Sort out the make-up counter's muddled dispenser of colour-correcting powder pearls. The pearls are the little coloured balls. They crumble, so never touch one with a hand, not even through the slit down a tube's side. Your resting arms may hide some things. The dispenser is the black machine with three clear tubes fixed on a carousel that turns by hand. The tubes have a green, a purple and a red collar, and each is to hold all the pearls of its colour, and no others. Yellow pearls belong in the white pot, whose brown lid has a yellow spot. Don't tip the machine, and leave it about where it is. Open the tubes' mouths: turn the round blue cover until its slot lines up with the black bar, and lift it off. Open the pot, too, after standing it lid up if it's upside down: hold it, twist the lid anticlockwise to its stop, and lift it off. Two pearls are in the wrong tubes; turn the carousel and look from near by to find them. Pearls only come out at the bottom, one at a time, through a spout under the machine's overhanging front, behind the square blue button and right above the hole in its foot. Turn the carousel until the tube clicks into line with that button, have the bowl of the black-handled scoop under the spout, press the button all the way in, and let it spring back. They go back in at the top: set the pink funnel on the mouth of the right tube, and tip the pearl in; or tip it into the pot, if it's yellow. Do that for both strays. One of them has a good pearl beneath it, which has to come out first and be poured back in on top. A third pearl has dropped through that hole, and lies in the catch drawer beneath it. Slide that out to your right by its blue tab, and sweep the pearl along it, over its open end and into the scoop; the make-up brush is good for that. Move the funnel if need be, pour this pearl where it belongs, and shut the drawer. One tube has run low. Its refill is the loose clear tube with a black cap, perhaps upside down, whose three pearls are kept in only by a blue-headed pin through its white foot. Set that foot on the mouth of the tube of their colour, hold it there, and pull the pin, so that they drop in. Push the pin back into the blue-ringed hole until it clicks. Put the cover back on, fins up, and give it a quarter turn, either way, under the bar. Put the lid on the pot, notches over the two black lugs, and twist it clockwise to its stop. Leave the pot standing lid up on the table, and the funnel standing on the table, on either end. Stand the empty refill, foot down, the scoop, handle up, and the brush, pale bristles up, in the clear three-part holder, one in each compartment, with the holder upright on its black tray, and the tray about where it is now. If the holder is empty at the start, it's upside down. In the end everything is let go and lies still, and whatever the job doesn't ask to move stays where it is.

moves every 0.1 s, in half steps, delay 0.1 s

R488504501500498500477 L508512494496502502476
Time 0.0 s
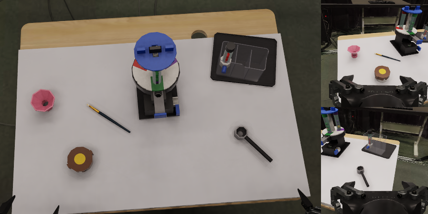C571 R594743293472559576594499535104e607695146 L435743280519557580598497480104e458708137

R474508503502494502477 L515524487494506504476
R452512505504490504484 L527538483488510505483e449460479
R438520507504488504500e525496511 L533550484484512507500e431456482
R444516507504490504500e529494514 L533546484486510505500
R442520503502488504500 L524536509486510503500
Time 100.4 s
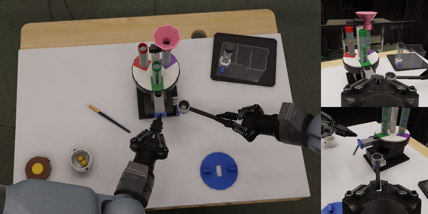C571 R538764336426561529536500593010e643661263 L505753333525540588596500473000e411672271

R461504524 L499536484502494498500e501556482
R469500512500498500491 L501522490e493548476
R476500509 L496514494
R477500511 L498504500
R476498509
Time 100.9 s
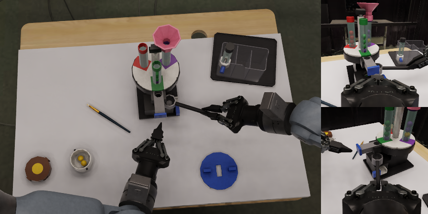C571 R529765340425561526533499595010e637663271 L505759330522538590597500476000e412683268

R482498507e494514506 Le491516483
R486498505e496514502 Le489518481
R488500505 L496504496
R486500505
R488498505
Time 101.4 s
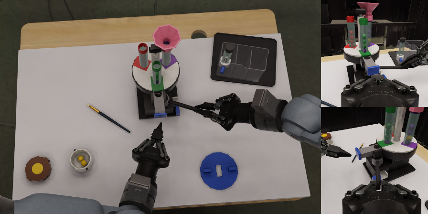C571 R525765342425561526533499595010e635665273 L505759330522538590597500476000e411685266

R488498503
R490498503
R494498502 Le495510490
Le495510490
hold
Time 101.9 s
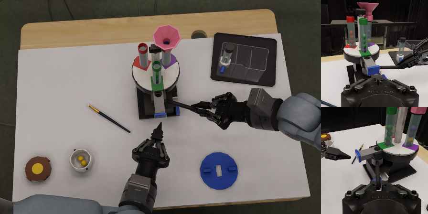C571 R523765342425561526532499595010e634665274 L505759330522538590597500476000e410685265

hold
hold
R496502502 L499500510
R496506502 L499498522
R498506500 L494498536
L492498542
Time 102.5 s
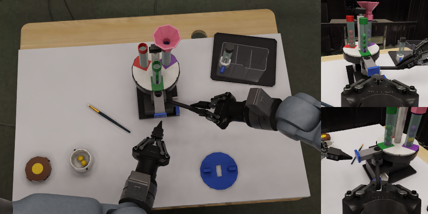C571 R522765343425561526533499595010e633666274 L505760332523539589597499476000e410685265

L494498542e496502496
L494496546e496504496
L490496542
L488498535
L491498524
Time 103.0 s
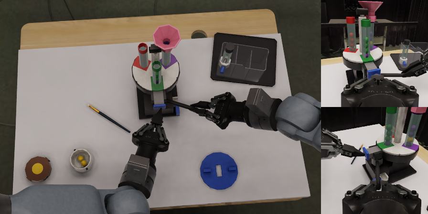C571 R522765343425561527533499595010e633666274 L505760341523539589597499475000e410685264

L491496514
L494496508
L494496508
L494496508
L494496508
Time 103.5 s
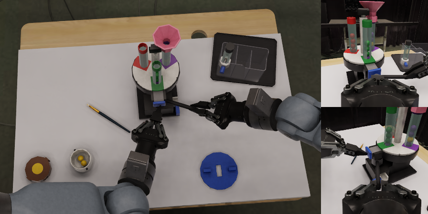C571 R522765343425561527533499595010e633666274 L504760342523539589597499475000e410685265

L496498498
L499498486
L503500472
L506504462
L506504462
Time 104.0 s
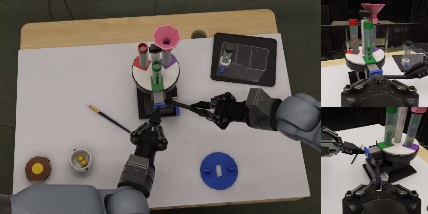C571 R522765343425561527533499595010e633666274 L503759340522538590597500477000e409685264

L508504466e493516484
L508504470e493518484
L505504478
L505504482
L505502484
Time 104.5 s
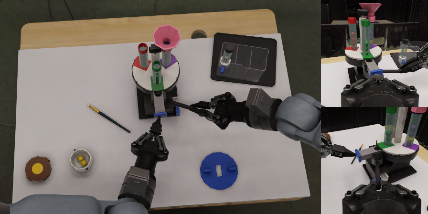C571 R522765343425561527533499595010e633666274 L504759334522538590597500476000e408688262

L505504482
L507504478
L507506478
L507504480
L507504486
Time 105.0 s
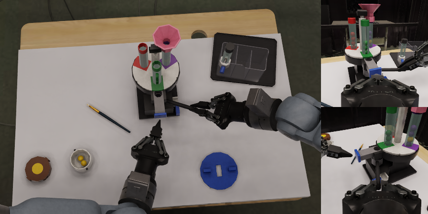C571 R522765343425561527533499595010e633666274 L504759332522538590597500477000e408688261

L507504490
L504504492
L504504492
L506504492
L506504492
L506504492
L506504492
L506504492
L504502492
L502502494
hold
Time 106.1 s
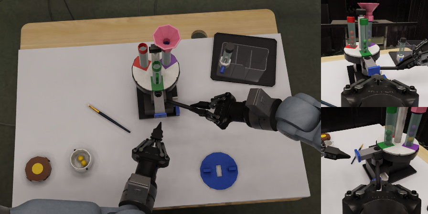C571 R522765343425561527533499595010e634666274 L505759330522538590597500476000e408688261

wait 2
R510500495
R522500491
R541500484
R549498481
R551488487
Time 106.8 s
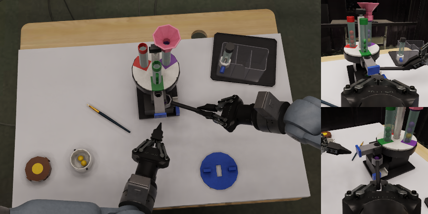C571 R529766341426561527533499595010e637665271 L505759330522538590597500476000e408689261

R546478492502498500491
R538448508508496498491e530486462
R531426520510496499491e530482460
R524408529512496499491
R526410529512496497491
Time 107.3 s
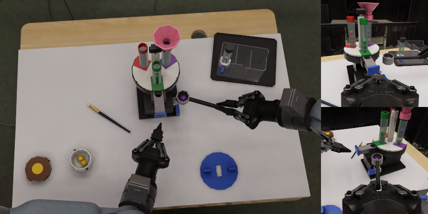C571 R540755342426561528530493595010e644661262 L505759330522538590597500476000e408689261

R524406531514496499491
R526408531514496499491
R528408532512496497491e518490471
R526406531512496497491e515494473
R524408531514496499491
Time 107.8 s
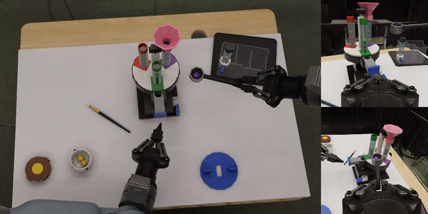C571 R547732349426560531526482595010e648655255 L505759330522538590597500476000e408689261

R526412531514496499491
R516420537512498497491
R506430538512498497491
R482448539514496497491
R468464544514496497491
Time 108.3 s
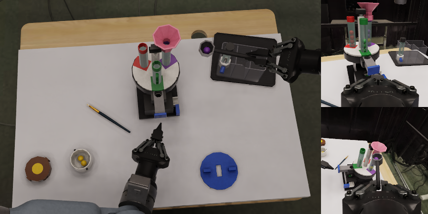C571 R550714358427558536522471593010e649652254 L505759330522538590597500476000e408689261

R450480541512496499491e476514543
R448490541510496499491e474518543
R456502528506498498491
R465502526506500498491
R469502522
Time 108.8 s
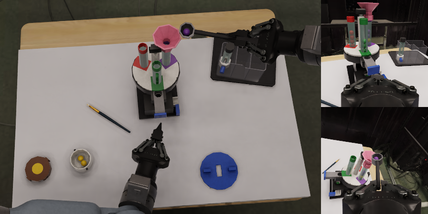C571 R539711367427556539518461591010e643654263 L505759330522538590597500476000e408689261

R471502518504498498491
R479500517
R483498513
R485500511502500500491
R494498508
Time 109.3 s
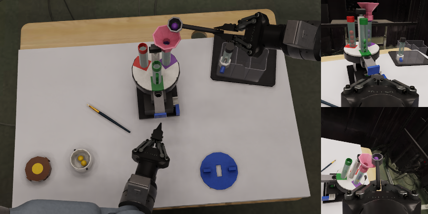C571 R532711371427556539516459590010e639654269 L505759330522538590597500476000e408689261

R494498506
R492498508502500500491
R490498507
R490498505
R490498507502500500491
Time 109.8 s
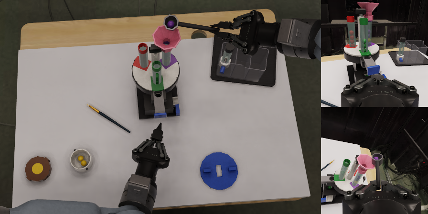C571 R530712372427556540516458589010e638655270 L505759330522538590597500476000e408689261

R494498506
Re500510500
Re502510498
hold
hold
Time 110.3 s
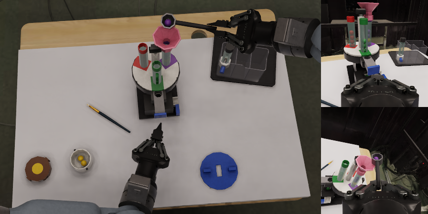C571 R529712373427556540516457589010e637656271 L505759330522538590597500476000e408689261

hold
R502498500508500498491
R502500500518500497491
R496500492526498495491
R495504488532498494491
R493504486536498494491
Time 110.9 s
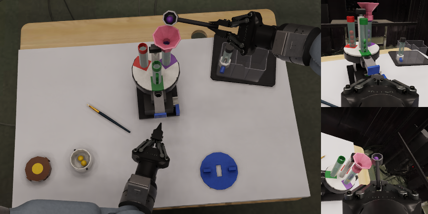C571 R530711374429551549515442580010e639657268 L505759330522538590597500476000e408689261

R491506485536498494491
R491506485534498494491
R493506486534498494491e511526483
R495508486534498494491e509530482
R495508486534500496491
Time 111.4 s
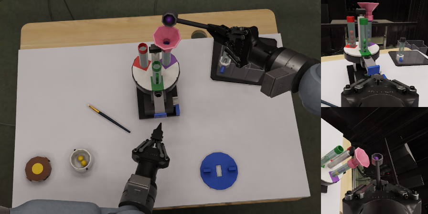C571 R529711373432535564509417555010e643661264 L505759330522538590597500476000e408689261

R495506488536500494491
R495512486534498494491
R497512488534500494491
R496512492534500494491
R495512490534498494491
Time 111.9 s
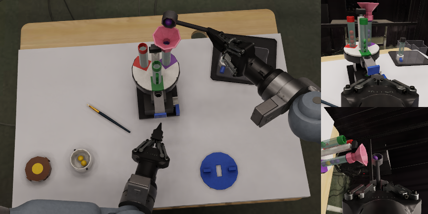C571 R529712371433514573504403523010e643667262 L505759330522538590597500476000e408689261

R500512494536500492491
R500514494536502492491e488538503
R500514494534500494491e486542503
R502510496534500494491
R504508498536502494491
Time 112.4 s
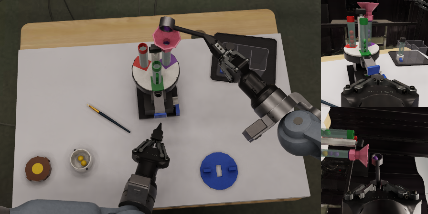C571 R528713369433493574497401488010e640674264 L505759330522538590597500476000e408689261

R500510498528502495491
R502514498518500495491
R502504500510500497491
R502504502
hold
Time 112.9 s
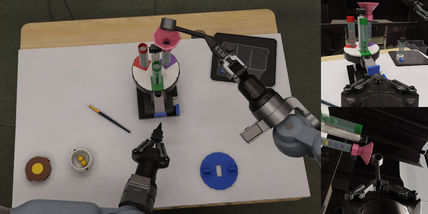C571 R528714369433481572494405469010e637679266 L505759330522538590597500476000e408688261

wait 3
R500498500494500502491 L500486496500498500531
R500496500486500503491 L501472490498496500531
R500488502478500505491 L503448484494494500524
R498480504476500507491 L503432482492492500507
R498478502480500505491 L507436486496494500500e489500487
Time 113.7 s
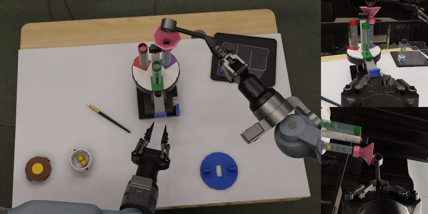C571 R528715369434489574495402481010e638676265 L504753327518542589598500480030e407687261

R498480500478498505491 L503442510494494500500e493504490
R498480502474498507491 L494448532490490499500
R498478502482500505491 L498448536496492500500
R496482500484500505491 L502460544498494500500
R498488502478500505491 L497466556494494500500
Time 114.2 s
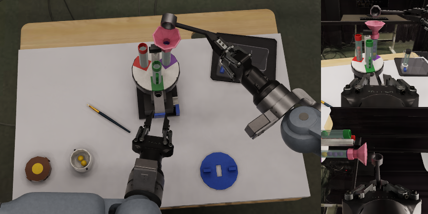C571 R528712370434502575499400502010e642672262 L504740332512548587599499487030e407684262

R498480504480500505491 L494460568496492502500e509494513
R498480502490498505491e507500490 L496472544498494502500e508506506
R498488498494498504491e504504492 L496484532496494500500
R502498500492500502491 L494484536496494500500
R500494500494500502491 L496476542498494500500
